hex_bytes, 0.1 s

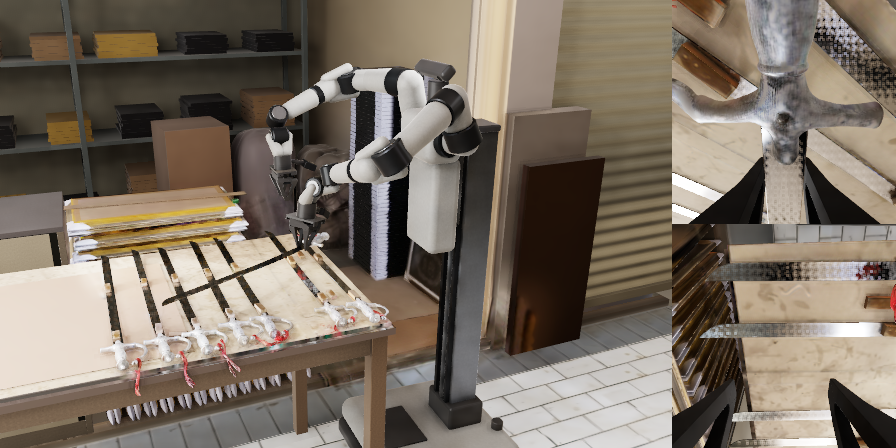R -169 653 2065, 2 100 0, 35 -1 -94, 59. L -99 739 1834, -11 99 -10, 86 5 -51, 23. Camera 819, 0 34 94, 100 0 0

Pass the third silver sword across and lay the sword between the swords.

8147C580180B7FE8185397ED7978147E380F726FE7
